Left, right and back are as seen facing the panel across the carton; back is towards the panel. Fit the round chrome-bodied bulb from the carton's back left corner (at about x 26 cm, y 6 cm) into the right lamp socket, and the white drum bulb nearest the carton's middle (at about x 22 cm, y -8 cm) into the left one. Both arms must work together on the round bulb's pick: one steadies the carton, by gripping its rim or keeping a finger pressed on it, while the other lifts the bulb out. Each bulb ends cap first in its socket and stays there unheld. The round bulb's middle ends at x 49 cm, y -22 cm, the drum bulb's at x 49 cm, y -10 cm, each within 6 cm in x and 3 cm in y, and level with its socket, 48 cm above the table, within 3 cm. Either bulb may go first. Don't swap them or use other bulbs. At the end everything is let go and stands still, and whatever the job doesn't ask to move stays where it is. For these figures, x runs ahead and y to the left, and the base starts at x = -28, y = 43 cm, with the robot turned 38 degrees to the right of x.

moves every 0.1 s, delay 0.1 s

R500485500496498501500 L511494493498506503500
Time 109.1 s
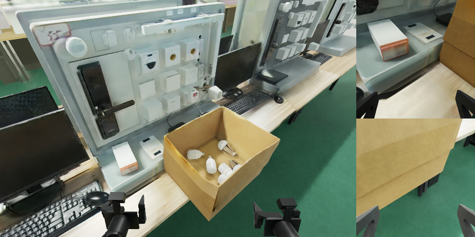C540 R580659321500539592600500500089e574645164 L459654325504533594600496498089e460646165 E500540

R501467501492498503500 L520488486495513505500
R501467503496498502500 L516490489496511504500
R503462507497498501500 L513490489497510506493
R502465503492497503500 L520490486495513506493
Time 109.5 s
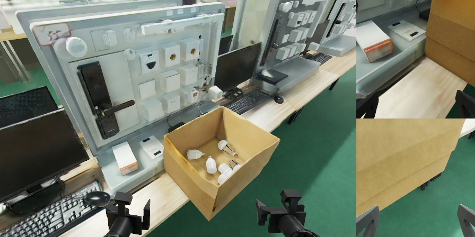C540 R579651321495550587600503504089e576647168 L466650321514540591599501484086e452644164 E500540

R502468503495498502500 L516489489497511504500
R503461507497499501500 L513489489497510506500
R500463503493497503500e637477535 L520490486495513507500
R500470500492496501500e636474532 L516490489497511504500
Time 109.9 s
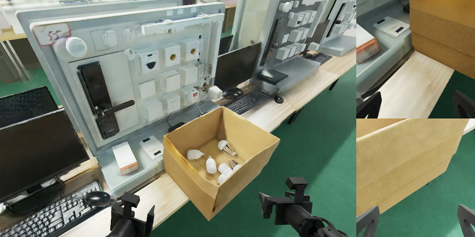C540 R579643321491555583600508505089e585648174 L475646314528547584594505466082e443643164 E500540

R500459500489495501500e650463551 L513488490497510505492
R495450500485494502500e657452569 L519488486495513506492
R487446499480492503500e658442587 L527482483495517507492
R483443497477491502500e655434602 L524480485495517508500
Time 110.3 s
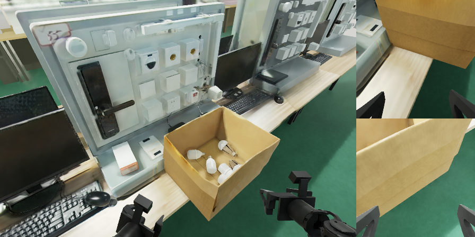C540 R579636323489557582599511506089e606645180 L484642307539555574585508448073e430641168 E500540

R476442496473489502492e698370630 L524482485495517508494
R470442494470488502492e699331642 L525481485496517508500
R465445491466488501490e697296659 L521484485497517508494
R474454488466490499495e681299648 L512486492496510506500e386434589
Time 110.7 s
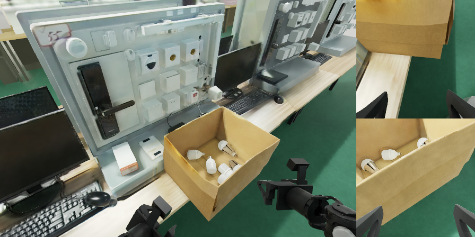C540 R572627326479558579598517513079e625637193 L496637299550563560570512429066e413636180 E500540

R474461486461491498500e668290657 L513483492495510507500e378422620
R475470483457493497494e652283663 L518483488493514510500e381414648
R476475482453494496494e635280665 L524484480491519513500e389405670
R481481483450496495491e618282666 L526488475489523516492e401399689
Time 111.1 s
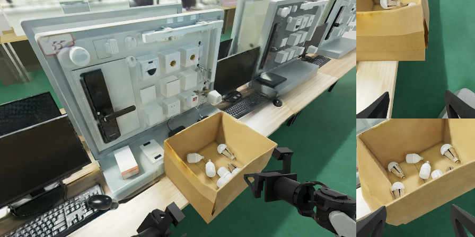C539 R555620331468559574595523523069e633628211 L499636301557564551560510421064e391630202 E500540

R483490482450496495495e602302656 L527493469487526519492e416392697
R495502482448499492500e592311642 L518505471487523519495e424395681
R496507483450499492494e579332633 L520510466486526522500e437396685
R505515484451501491494e571340621 L511520469487523522500e442396671
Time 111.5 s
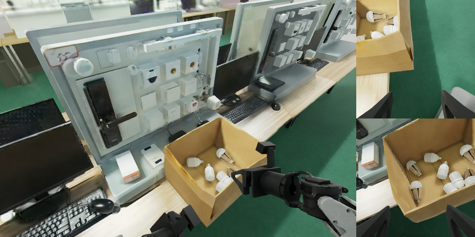C539 R545620330458564564591528531062e644622226 L510637296562565545552509415056e388628213 E500540

R513520484452504489500e565343610 L503526473487520522500e446394657
R510514486453503490500e552357602 L507520468486524524500e460391659
R517509488453505489500e547355592 L500519472487521524500e463382647
R515503491455504490494e537364584 L503514469487524526492e473377648
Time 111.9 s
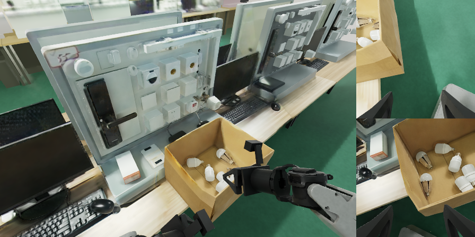C539 R538623329454570554589532534058e648613238 L516637292565567537544507410056e385622227 E500540

R520502492455506489494e532366575 L497516472488522525492e476371636
R516502494459505490500e523381568 L498517471488523527500e485373635
R519506497460506490500e518391560 L494526475488521526500e487377623
R514510497461506491500e510408553 L494531475488522526500e495384620
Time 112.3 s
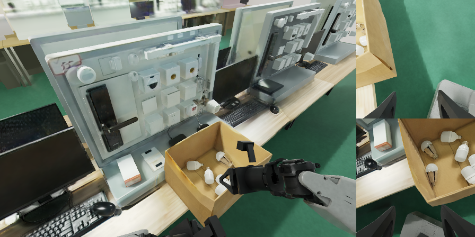C540 R532625322454578542588535531052e647604243 L517637283565570529535506407047e379617234 E500540

R514512500467506491500e506417547 L491537479490520525500e497391608
R510511502471505493495e500433541 L491540480490520525500e503398602
R505509504475503494495e495445535 L491543482491519524500e508407595
R501506506481502496500e493453530 L492544485492519523500e512416587
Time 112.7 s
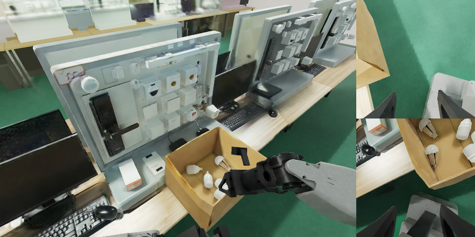C540 R539635324459588523591537520047e653596254 L525642283563575519526503403047e385610250 E500540

R496498509488501498500e490480519 L492544487493517521500e514432579
R490487509495499501500 L494542490494516519500e516441569
R485485505499498503500e490500506 L494539493495515517500e517455561
R486492497497498502500e491493505 L496533495496513514500e518460550
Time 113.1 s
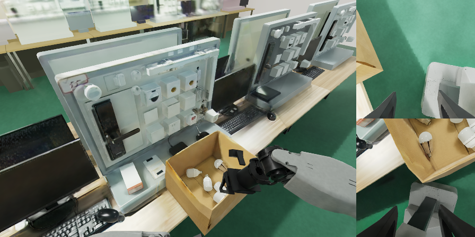C539 R538642332461591515592537514047e648595263 L523654283556582510516501401047e385604265 E500540

R487493497496498501500 L499522497497511511500e518463540
R489489501 L500510503499508507500e514472528
R491486503e498485508 L503496511502503503500
R493490502e500490506 L503491511
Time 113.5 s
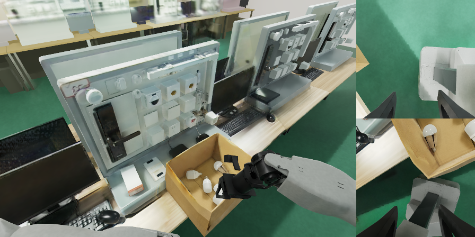C539 R536649325461592510592538514047e647600259 L524666277549587501505499400047e390603271 E500540

R496490504 L501496504
R496489506 L500499503
R496493503 L500499503
R496495501 L500499503
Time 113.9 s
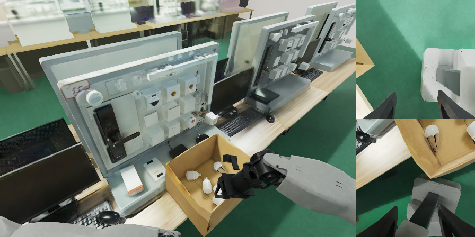C540 R537653326461591510592538514047e648603259 L524670277548587501505499400047e391606272 E500540

R497497500 L500498502
R497497500 L500498502
R498497501 L500498502
R499497501
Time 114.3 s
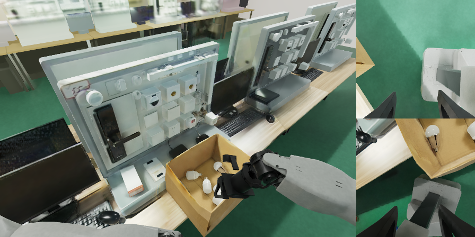C540 R536653326461591510591538514047e647603260 L524670277548588501505499400047e391606272 E500540

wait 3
B502496505
B505492511
B507487515
B509484518
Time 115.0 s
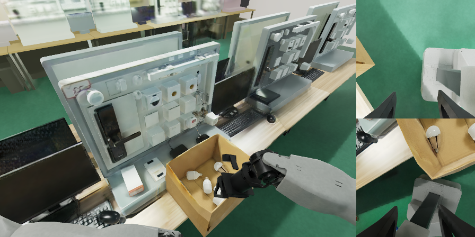C540 R536652327460591510591538515047e648603261 L524670278548588502506499400047e391606271 E500540

B509483519
B510483519
B510483519
B510483519
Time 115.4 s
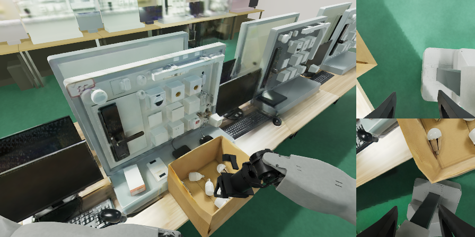C540 R536648327460591510591538515047e648599262 L525666279548588502506499400047e392602272 E500540

B510483519
B510483519
B510483519
B510483519
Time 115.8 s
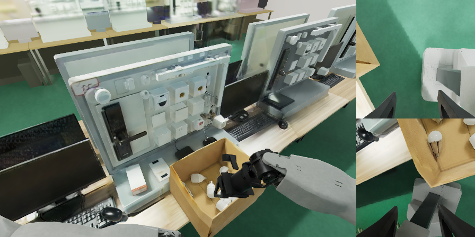C540 R536650329460591510591538515047e648600264 L525668280548588502506499400047e391604273 E500540

B510483518
B509483518
B509483518
B509483519
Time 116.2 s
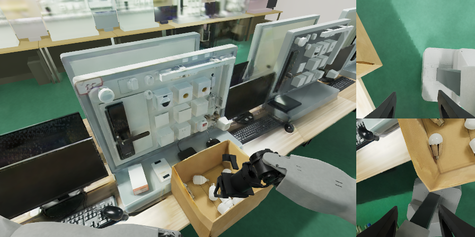C540 R538649328460591510591538516047e651600264 L527667279548588502507499400047e394603271 E500540

B510483519
B510483519
B510483519
B510483518
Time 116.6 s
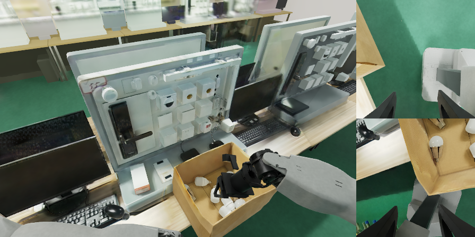C539 R537650326460591510591538515047e649600261 L526668277548588502506499400047e392604270 E500540

B510483518
B509483518
B509483519
B509483519
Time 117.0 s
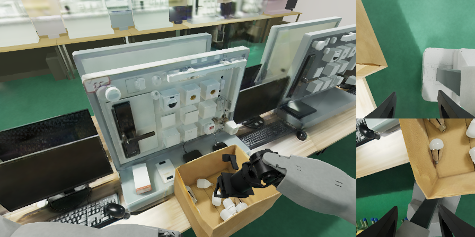C540 R537651329460591509591538517047e651601267 L527669280548588503508499400047e394605271 E500540

B510483519
B510483518
B510482518
B510482518
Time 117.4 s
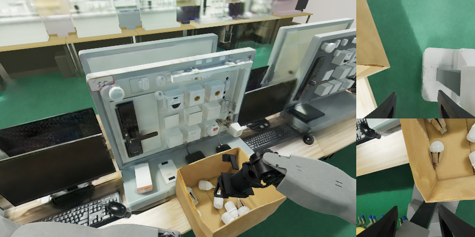C539 R538647329460591510591538516047e650598264 L527666280548588502506499400047e394601272 E500540

B509482519
B509483519
B509483519
B510483519
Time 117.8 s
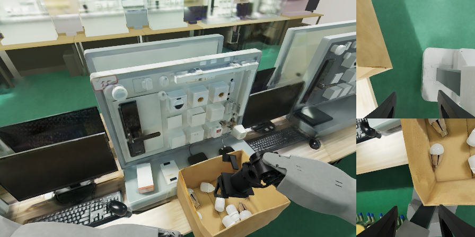C539 R539647322460591510591538515047e651597257 L527665273548588502506499400047e394601266 E500540

B510483519
B510483519
B510483519
B509483518
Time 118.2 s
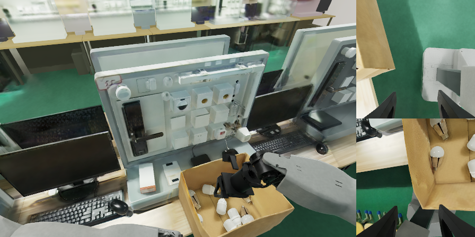C539 R535646326460591510591538515047e647596260 L524664277548588502506499400047e391600270 E500540

B509482518
B509482518
B509482519
B510482519
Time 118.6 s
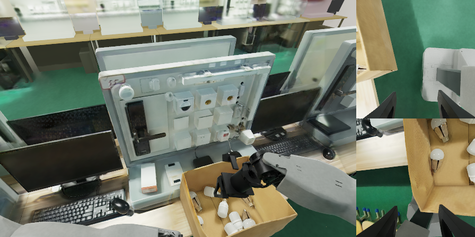C539 R538649325460591510591538515047e650599261 L527667276548588502506499400047e393602269 E500540

B510483519
B510483518
B509483518
B509483518
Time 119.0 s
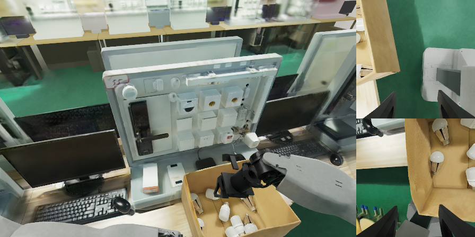C540 R536649325460591510591538515047e649600261 L525667276548588502506499400047e392603269 E500540

B509483519
B509483519
B509483519
B509482519
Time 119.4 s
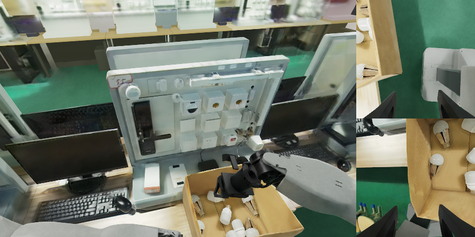C540 R536649325460591510591538515047e648599261 L525667277548588502506499400047e391603269 E500540

B509482519
B509482518
B510482518
B510483518
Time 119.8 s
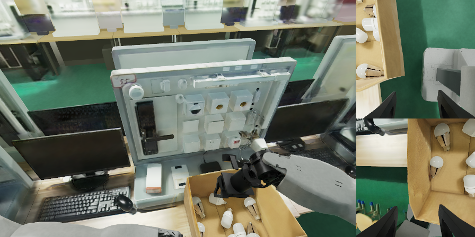C540 R534647322460591510591538516047e646597259 L523665274548588502507499400047e390601266 E500540

B510483519
B509483519
B509483519
B509482519
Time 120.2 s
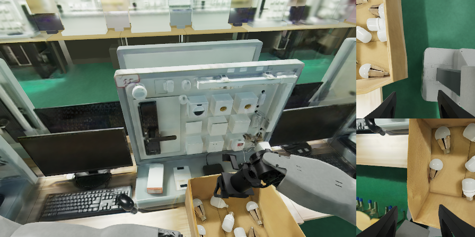C540 R534646327460591510591538515047e646597262 L523664279548588502506499400047e389600272 E500540

B509482518
B509482518
B509482518
B509483519
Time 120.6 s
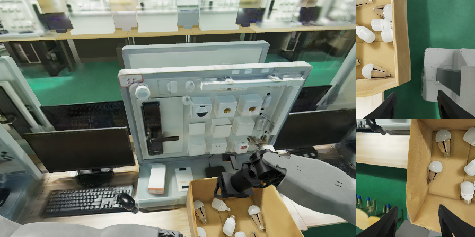C539 R533653326460591510591538514047e645603260 L522671277548588502505499400047e388607272 E500540

B509483519
B509483519
B509483519
B509483519
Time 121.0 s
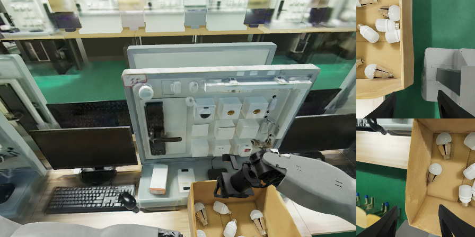C540 R534644327460591510591538515047e646595262 L523663278548588502506499400047e390598271 E500540

B507487513
B504491507
B502494503
hold
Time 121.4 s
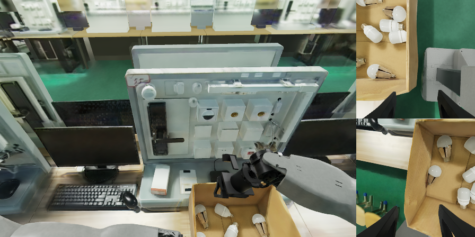C540 R535649325460591510591538515047e647600259 L524667277548588502505499400047e390603270 E500540

hold
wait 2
R499514502502499500500 L506507503500499495500
R497529504505497499500 L512514506500499491500
R497536503504496498500 L512518507500499491500
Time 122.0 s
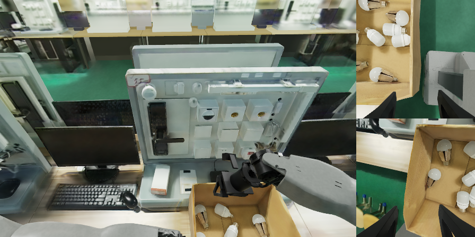C540 R535652328460590515591537518047e646601259 L526669280554584504506501400047e390605269 E500540

R495541497502496498500e496502503 L512519503500499491500e501518482
R494537501504496499500e496500506 L514516504501499489500e501522477
R498530508506497498500 L513518502500499489500e501522476
R498527513506498499500 L508520498498499494500
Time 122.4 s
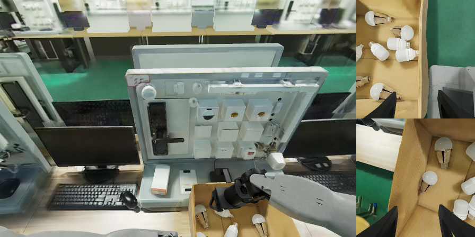C540 R534669327462591517591533525047e644604259 L531675282565575506507501400047e391610265 E500540

R496534505504496499500 L507516498
R496538499503496498500 L509511499499500498500
R496539499503496498495 L510508501e508515489
R495536503505497499495 L507509500e507516486
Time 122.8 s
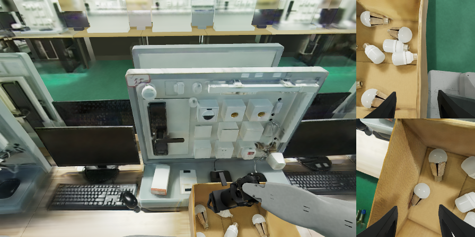C540 R532682330462590521590530532045e641608259 L534681283567574505508500400047e393615261 E500540

R496535504505497498500 L505512495
R496535501503497499500 L504511491498501500487
R496537500502497499500 L503504497500501500487
R498536502503498499500 L502501500500500500492
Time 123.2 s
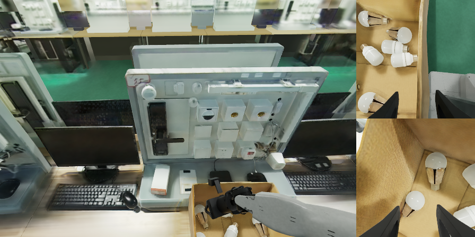C540 R531695332463589525589526538042e637613259 L535685281567574505508499400034e395619258 E500540

R498536501 L502499500500500500486e502505493
R498536499 L501499500500500500486e501506492
R499534498 L501500498500500499493
R499522498 L501501496
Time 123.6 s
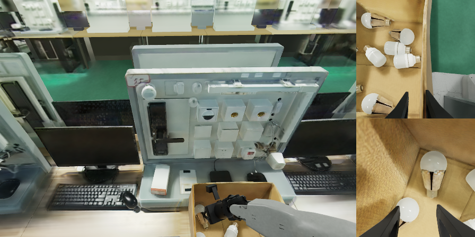C540 R531709332463589527589525539042e633617260 L535684282567574505508500400019e395620257 E500540

R499517498 L501499500500500500489
R500516499 L500498501500500500489
R500517500 L500499500500500500493
R499514499e492508496
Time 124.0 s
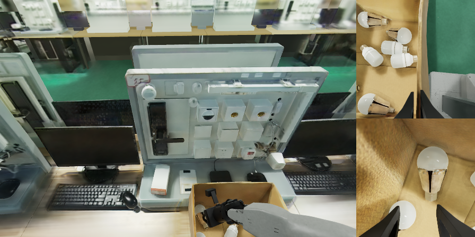C540 R531715333463589527589525539042e630620259 L536685282567574505508500400007e395620257 E500540

R499512498e494508495
R498511496
R500509497
R500508499
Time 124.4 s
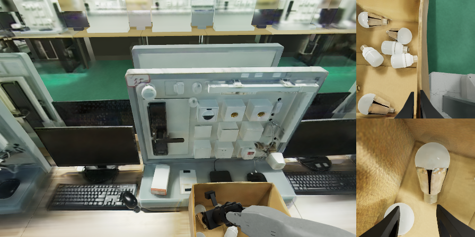C540 R531719332463589526589525539042e628622258 L536685282567574505508500400007e395620257 E500540

R500508499
R500508498
R499504497
R500502498
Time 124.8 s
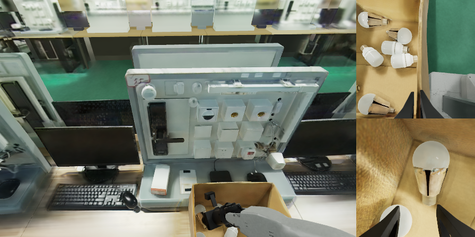C540 R531722332463589526589525539042e627623258 L536685282567574505508500400007e395620257 E500540

Le500502496
Le500502496
hold
hold
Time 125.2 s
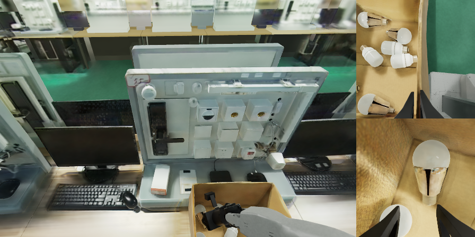C540 R531722332463589526589525539042e626623258 L536685282567574505507499400007e395621256 E500540

L500498501
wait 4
R500513500
R501527499499500499500
R501530497
R498525495
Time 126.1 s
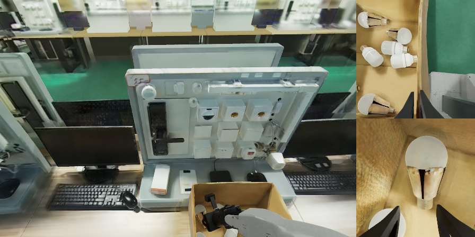C540 R532730332464590525589524539042e624625259 L536685282567574505508500400007e395621256 E500540

R498518500
R499516501
R500515502
R500515501e490508495
